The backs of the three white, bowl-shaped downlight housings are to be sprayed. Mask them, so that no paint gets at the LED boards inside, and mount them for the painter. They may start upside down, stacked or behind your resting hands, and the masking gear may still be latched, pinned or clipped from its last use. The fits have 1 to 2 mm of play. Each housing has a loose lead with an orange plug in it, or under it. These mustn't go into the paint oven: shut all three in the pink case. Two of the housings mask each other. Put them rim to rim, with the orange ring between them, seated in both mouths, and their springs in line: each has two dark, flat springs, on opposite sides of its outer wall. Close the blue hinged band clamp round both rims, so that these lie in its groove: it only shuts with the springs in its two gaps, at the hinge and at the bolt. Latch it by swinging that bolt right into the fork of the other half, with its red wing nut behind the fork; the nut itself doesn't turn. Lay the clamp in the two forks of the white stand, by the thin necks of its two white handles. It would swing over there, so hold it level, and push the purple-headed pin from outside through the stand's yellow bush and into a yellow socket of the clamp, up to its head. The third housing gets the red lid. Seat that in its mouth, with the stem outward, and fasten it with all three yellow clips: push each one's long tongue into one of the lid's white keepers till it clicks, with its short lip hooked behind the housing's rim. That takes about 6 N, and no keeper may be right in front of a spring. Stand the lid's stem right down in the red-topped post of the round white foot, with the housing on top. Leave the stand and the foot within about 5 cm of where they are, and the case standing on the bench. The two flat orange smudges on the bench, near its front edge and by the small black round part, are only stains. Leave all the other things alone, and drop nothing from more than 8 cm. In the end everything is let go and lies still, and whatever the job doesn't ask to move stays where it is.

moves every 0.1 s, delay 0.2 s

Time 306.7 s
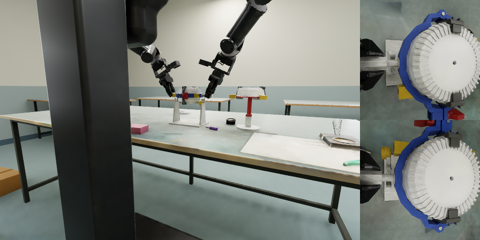C510 R539514506463590521550500587021e570414424 L490513535540589477450501414021e404418512

R501510500 L500510499
R500509499 L500508499
R501509500 L501509500
R501509499 L501509499
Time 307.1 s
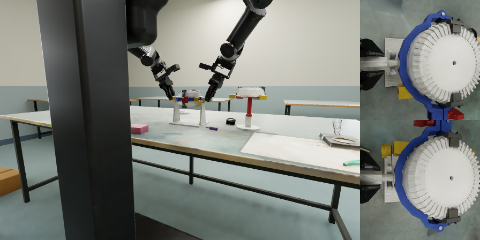C510 R539518506463590521550500587021e569416425 L490518535540589477450501413021e405421512

R501508499 L500507499
R500507500 L500506500
R500506500 L500506500
R501506500 L501506499
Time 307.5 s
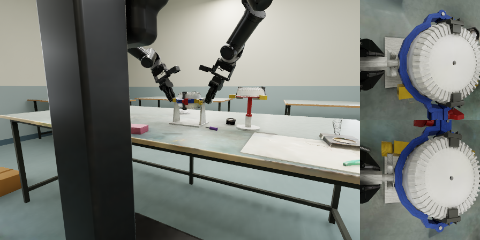C510 R539521505463590521550500587021e568418425 L490520535540589477450501413021e406422511

R501506500 L501506499
R501506499 L500506499
R500504499 L500504499
R500503499 L500503499
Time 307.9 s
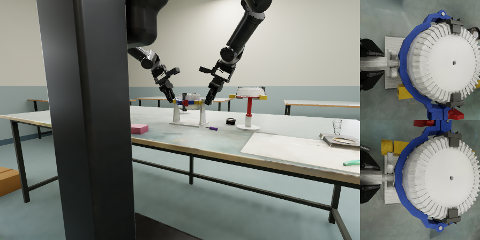C510 R539522506463590521550500587021e568419426 L490521535541589477450501413021e406423511

R500503499 L500503499
R500503499 L500503499
R500503499 L500504499
R500503499 L500504499
R500503499 L500503499
R500503499 L500503499
R500503499 L500503499
